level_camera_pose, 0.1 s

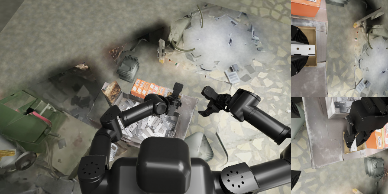R 320 1176 402, -36 91 22, 51 -1 86, 91. L 176 1273 482, 21 84 50, 92 0 -39, 23. Camera 1310, -1 93 36, 100 1 0
R580794350464591522551499586091 L544818371521584550592500461023

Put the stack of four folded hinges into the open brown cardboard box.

R580794350464591522551499586090 L544820371521585549592500461017
